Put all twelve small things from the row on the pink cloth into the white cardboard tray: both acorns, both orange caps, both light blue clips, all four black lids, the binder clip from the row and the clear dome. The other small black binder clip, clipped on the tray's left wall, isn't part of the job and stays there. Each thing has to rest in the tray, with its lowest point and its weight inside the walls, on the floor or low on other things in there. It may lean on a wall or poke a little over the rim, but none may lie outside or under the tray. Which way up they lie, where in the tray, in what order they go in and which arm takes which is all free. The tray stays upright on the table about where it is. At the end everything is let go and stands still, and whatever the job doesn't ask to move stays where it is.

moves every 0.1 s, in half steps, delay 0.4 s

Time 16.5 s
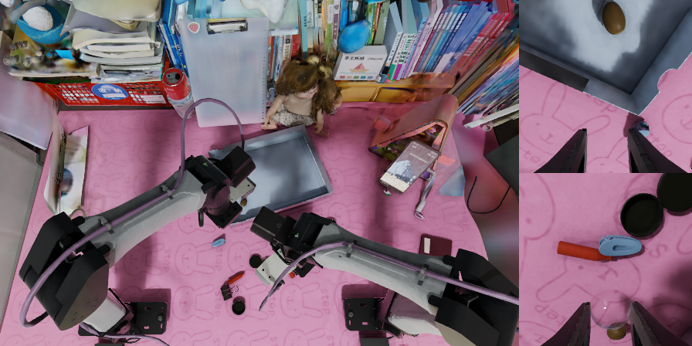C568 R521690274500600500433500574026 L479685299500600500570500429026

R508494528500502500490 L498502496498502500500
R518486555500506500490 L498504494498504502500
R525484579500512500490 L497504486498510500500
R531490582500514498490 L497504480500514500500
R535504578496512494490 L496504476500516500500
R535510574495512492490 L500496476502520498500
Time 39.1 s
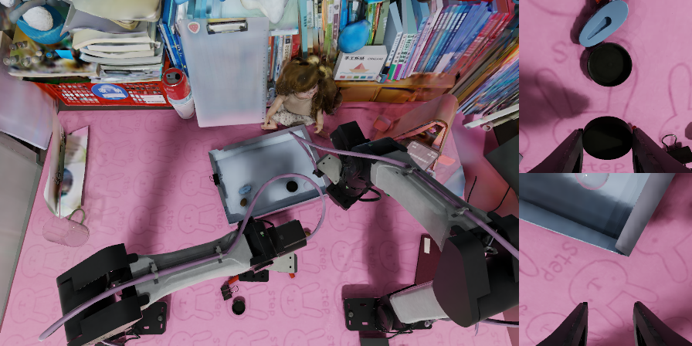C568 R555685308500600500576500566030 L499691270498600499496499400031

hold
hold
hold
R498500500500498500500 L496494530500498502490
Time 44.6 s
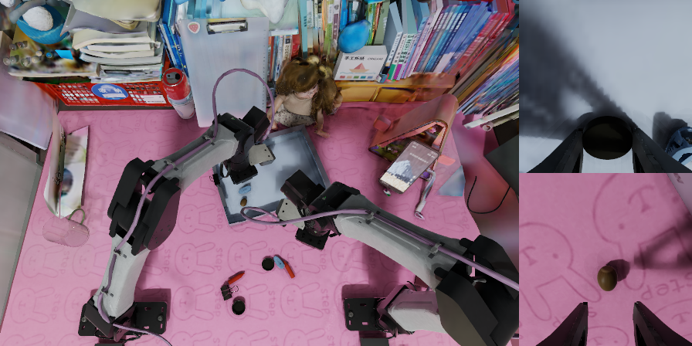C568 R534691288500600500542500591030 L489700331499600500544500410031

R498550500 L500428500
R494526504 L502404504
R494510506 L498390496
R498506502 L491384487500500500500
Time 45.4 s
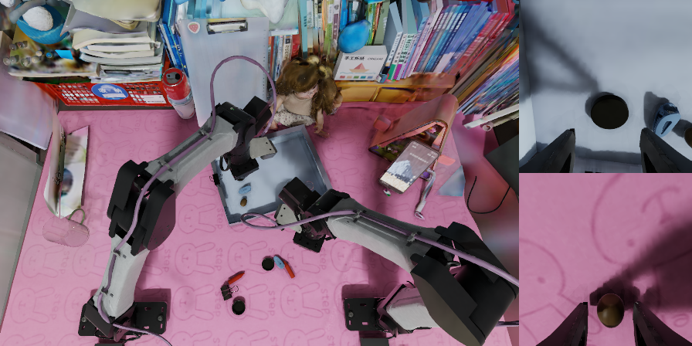C568 R534700288499600501542499591030 L489689331499600500544500410042

R502504498498498498476 L454488439504494498500
R502504498498498498476 L463492450506494496500
R500498500500498498489 L472490464508492494500
R500494500500498500491 L474486470510492493500
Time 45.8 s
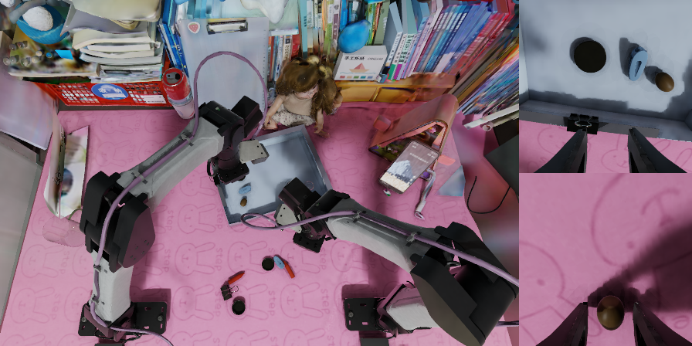C568 R534700287499600501542499591030 L481681320497600497546499411026

R500478500500498500491 L483478479508492494500
R500464500500498500491 L487474487508494494500
R500454500 L492474493506494496500
R498456504 L494482494504496496500
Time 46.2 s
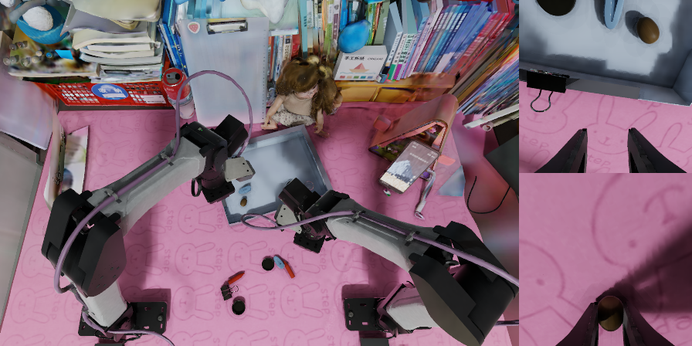C568 R534701287500600501542500591015 L474682310497600497548499412026

R496456504 L496486496
R498460502 L496490498
R498460502 L498490498
R496458504 L498488500
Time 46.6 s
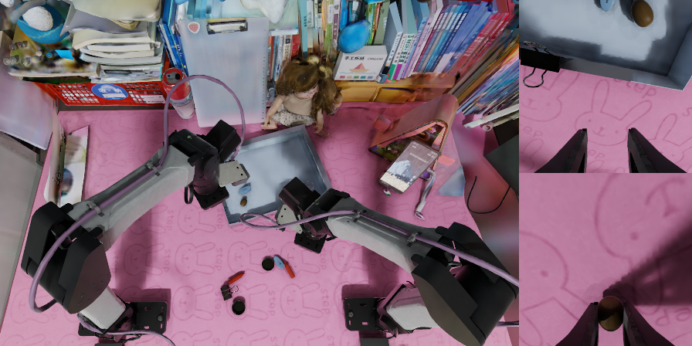C568 R534698287501600499542500591016 L472679308499600499550500413026

R496458504 L500488500
R496458504 L500490500
R496462504 L500494498
R496468504
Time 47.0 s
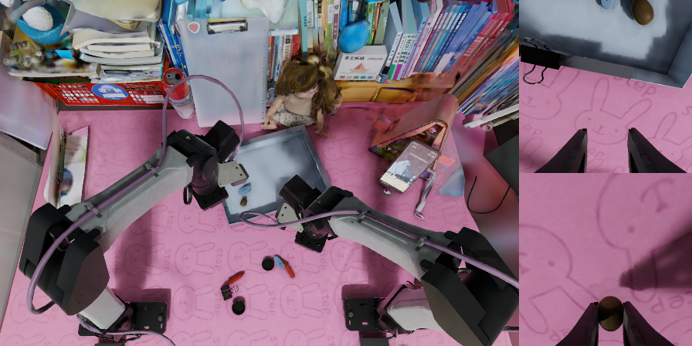C568 R535696287501600499542500591016 L472679308499600499550500414026

R496474504
R496476504
R496476506
R494480506
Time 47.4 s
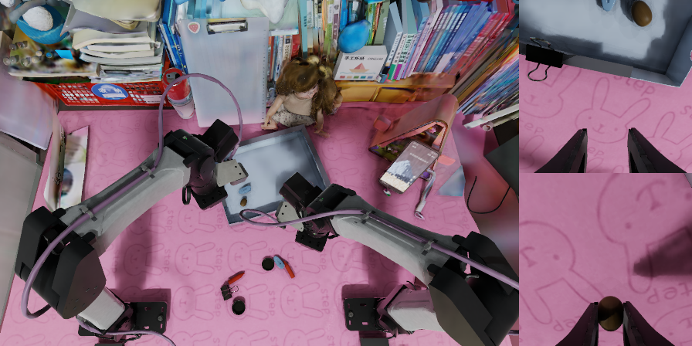C568 R535693287501600499542501591016 L472678308500600500551500414026

R498488504
hold
hold
hold
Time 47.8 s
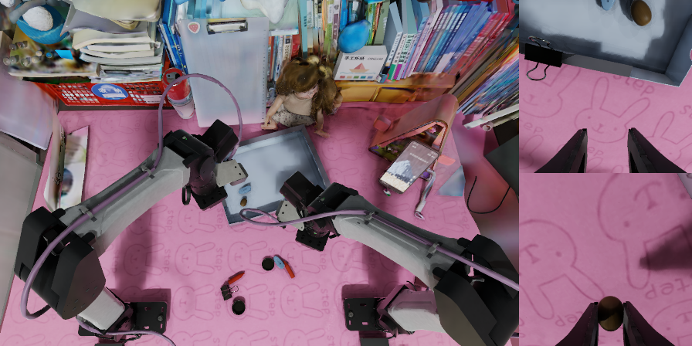C568 R534691287500600500542500591016 L472678308500600500551500414026

hold
hold
R500494526 L503502492
R497486552 L507504484
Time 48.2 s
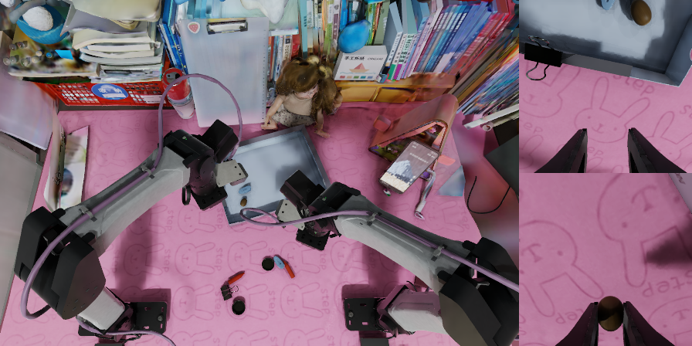C568 R534690287500600500541500591016 L472678308500600500551500414026

R497484576 L516510461500498500500
R499494584 L526512442
R505506580494498494490 L536514430504496498500
R507512578494498492490 L538516429504494498500
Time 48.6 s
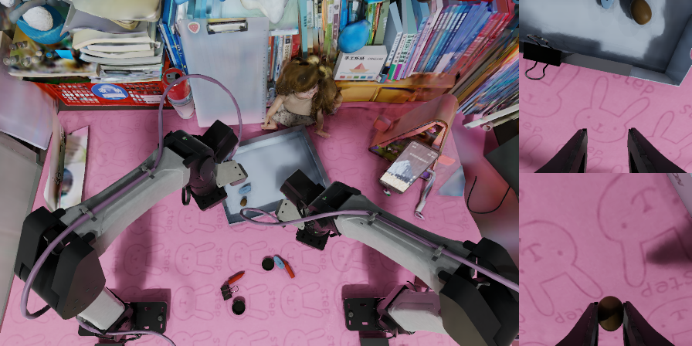C568 R533688290499600502541499591016 L471679307499600499551499414026

R507512578494498494490 L536516434504492498500
R507514580494498494490 L536518436504490498500
R507514580494498494490 L536518434504490498500
R507516580494498494490 L536518434504490496500
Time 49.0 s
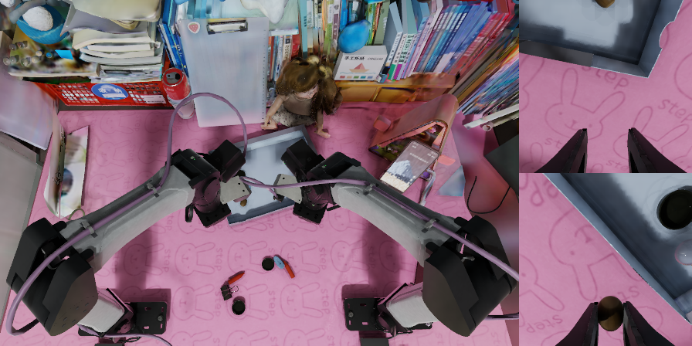C568 R532685304498600503542498591016 L474681297498600498551499414026

R506534570494496494490 L536518434504490496500
R508552562492498495490 L538518433504488496500
R510552533492498495490 L529510458504490496500
R509558515492498495490 L528510460504490496500
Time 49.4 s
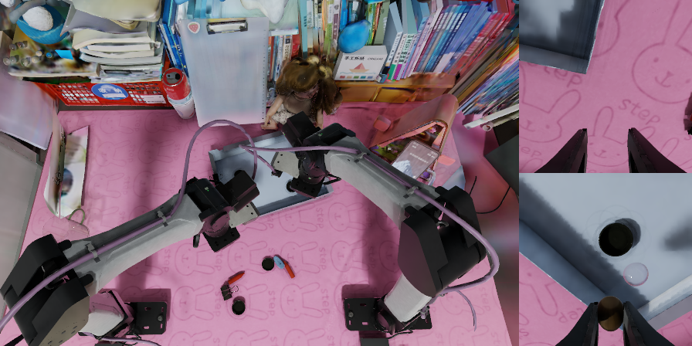C568 R531684320498600504542498591016 L479685283498600498552500415026

R508558505494498496490 L524510464504490496500
R504560506 L522510461504492498500
R506558504 L518506471
R508554499 L517504479504494498500
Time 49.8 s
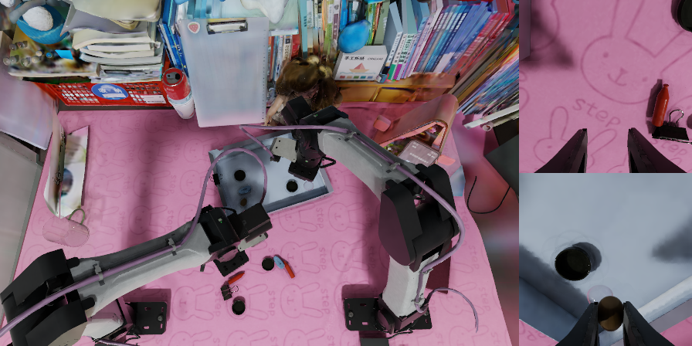C568 R532689328499600501541499591016 L483687274499600499555500416026

R508548499 L513506481
R508546497 L511506481
R510546497496502496490 L511506481
R510546495494502496490 L511504485
